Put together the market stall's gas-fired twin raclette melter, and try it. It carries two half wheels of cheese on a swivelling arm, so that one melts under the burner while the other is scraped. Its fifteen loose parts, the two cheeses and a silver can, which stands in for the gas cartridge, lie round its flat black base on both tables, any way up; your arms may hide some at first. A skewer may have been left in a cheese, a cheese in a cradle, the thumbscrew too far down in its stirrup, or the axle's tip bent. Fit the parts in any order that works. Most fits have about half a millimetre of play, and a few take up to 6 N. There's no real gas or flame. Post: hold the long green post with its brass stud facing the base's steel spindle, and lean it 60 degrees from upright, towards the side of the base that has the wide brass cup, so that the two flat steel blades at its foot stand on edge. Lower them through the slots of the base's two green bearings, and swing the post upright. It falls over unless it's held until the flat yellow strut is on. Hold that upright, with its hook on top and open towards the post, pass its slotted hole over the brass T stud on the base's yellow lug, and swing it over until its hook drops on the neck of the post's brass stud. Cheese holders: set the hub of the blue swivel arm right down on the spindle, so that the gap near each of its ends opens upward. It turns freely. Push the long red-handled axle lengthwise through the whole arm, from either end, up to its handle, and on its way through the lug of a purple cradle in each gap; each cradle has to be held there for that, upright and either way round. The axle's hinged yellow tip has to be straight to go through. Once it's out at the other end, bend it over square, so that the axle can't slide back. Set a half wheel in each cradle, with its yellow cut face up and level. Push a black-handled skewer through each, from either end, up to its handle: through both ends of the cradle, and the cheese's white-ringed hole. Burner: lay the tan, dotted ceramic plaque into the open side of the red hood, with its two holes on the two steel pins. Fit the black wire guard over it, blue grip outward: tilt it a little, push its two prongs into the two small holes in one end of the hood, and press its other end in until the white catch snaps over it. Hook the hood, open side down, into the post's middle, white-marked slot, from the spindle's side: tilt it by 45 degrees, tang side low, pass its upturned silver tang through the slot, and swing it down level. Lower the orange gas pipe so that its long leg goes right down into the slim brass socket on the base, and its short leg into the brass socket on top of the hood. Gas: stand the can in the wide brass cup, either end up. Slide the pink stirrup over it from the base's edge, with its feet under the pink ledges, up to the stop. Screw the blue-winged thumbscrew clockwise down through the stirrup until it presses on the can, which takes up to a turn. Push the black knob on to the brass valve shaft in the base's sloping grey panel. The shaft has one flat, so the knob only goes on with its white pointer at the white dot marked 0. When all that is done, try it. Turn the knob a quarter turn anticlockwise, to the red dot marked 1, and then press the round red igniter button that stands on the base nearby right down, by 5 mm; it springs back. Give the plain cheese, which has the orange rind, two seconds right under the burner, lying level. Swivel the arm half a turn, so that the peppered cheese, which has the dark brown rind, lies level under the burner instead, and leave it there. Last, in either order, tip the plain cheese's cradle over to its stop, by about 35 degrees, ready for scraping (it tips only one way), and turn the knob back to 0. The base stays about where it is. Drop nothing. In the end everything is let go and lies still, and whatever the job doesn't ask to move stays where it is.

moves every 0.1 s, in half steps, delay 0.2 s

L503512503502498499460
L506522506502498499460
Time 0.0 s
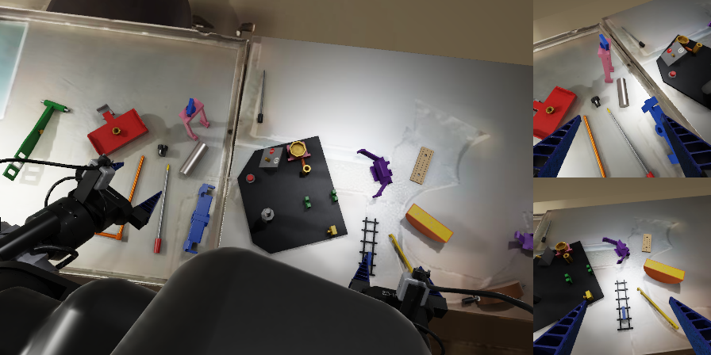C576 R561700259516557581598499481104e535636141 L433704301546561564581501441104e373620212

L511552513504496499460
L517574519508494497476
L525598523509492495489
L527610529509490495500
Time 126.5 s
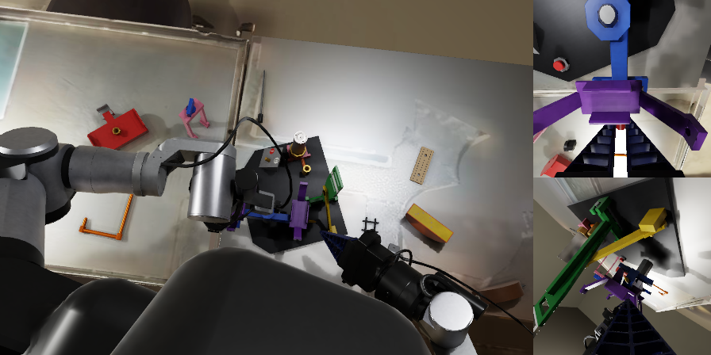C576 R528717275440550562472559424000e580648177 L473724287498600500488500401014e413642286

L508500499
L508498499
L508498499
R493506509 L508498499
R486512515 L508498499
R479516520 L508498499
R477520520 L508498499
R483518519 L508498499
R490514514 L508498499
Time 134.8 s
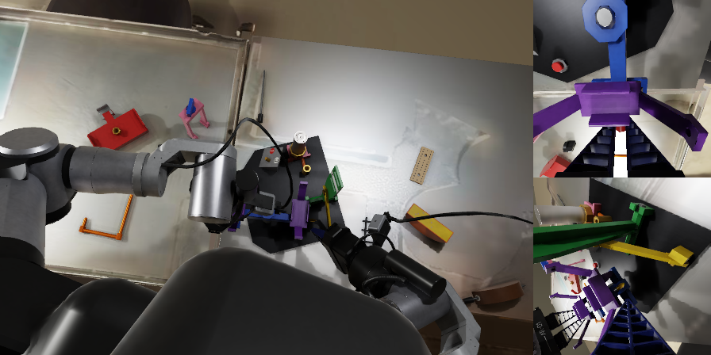C576 R524723277456571555544571445000e583647184 L473724287498600500488500401014e414642286

R496508508 L505498502
R496506506 L505498502
R502502506 L505498502
R506502504 L505498502
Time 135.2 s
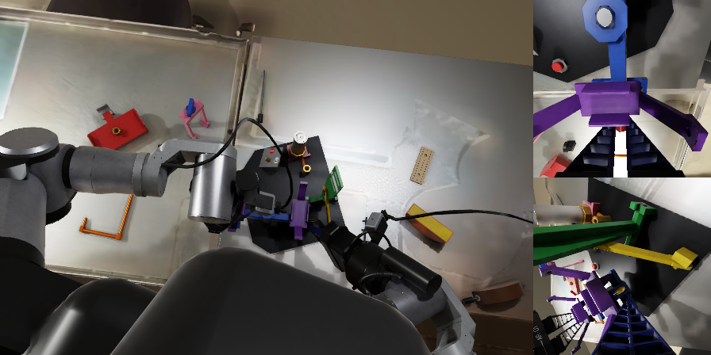C576 R523725278456571555544571445000e583649185 L473724287498600500488500401014e414642286

R509502507 L505498502
R509502507 L505498502
R510500509 L505498502
R506500511 L505498502
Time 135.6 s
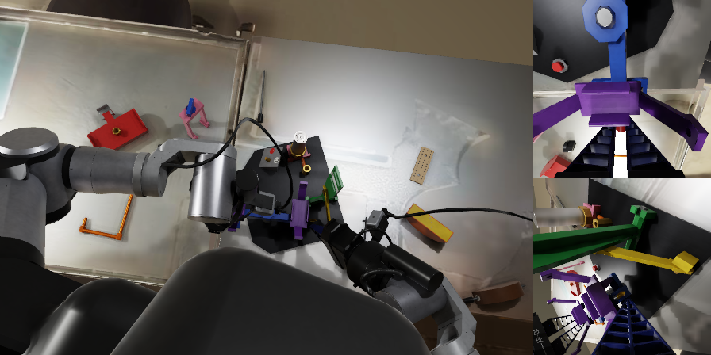C576 R524725279456570555544571445000e583648186 L473724287498600500488500401014e414642286

R505500509 L505498502
R504498511 L505498502
R503496514 L504498501
R501496515 L504498501
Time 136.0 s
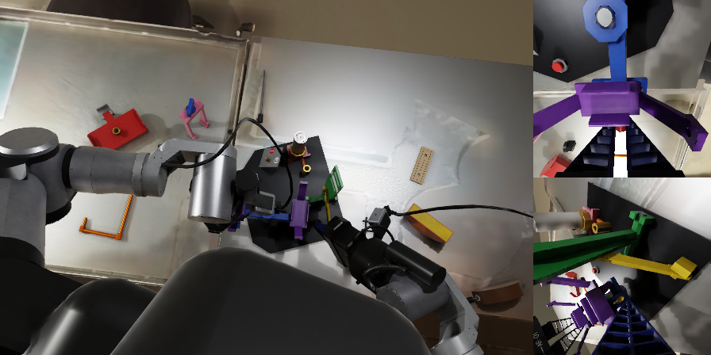C576 R525725280456571555544570444000e584648188 L473724287498600500488500401014e414642286

R499496515 L505498502
R498496511 L505498502
R498496507 L504498501
R498496505 L504498501
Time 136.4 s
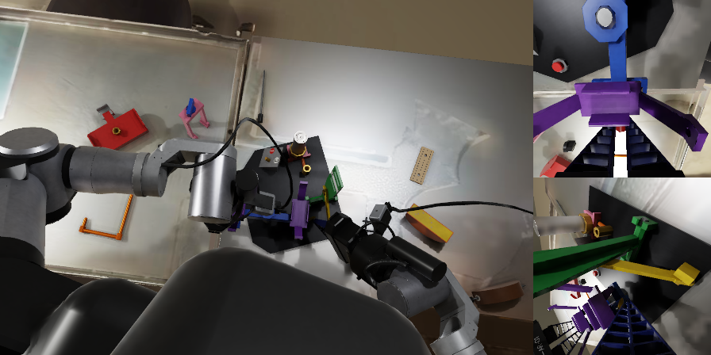C576 R525726282456571555544570444000e584648189 L473724287498600500488500401014e414642286

R498496505 L505498502
R498496505 L505498502
R498496505 L504498501
R498496505 L504498501
R498496505 L505498502
R499498503 L505498502
L504498501
L504498501
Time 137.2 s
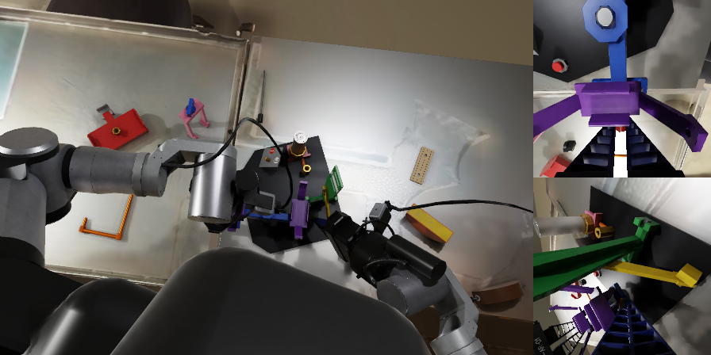C576 R525725283456571555544571445000e583649190 L473724287498600500488500401014e414642286

L505498502
R497500503 L505498502
R496500506 L504498501
R496500506 L504498501
R495500504 L505498502
R495500504 L505498502
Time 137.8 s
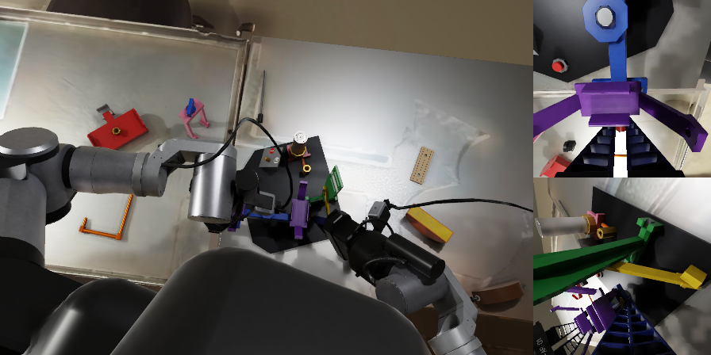C576 R525725284456570555544571445000e583649190 L473724287498600500488500401014e414642286

R496502501 L504498501
R496504499 L504498501
R497504497 L504498501
R496504495 L504498501
